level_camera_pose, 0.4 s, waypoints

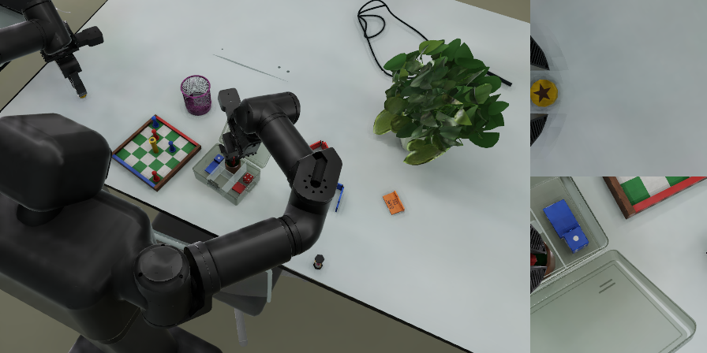R -86 1160 759, -20 94 27, 92 9 38, 11. L -580 1207 1039, -1 100 1, 55 1 -83, 37. Camera 1236, 0 86 51, 100 0 0
R479790440480594527592509538011 L355802510499600501555501417037

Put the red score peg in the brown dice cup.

R478792440479594526592510538000 L355805510499600501555501417038
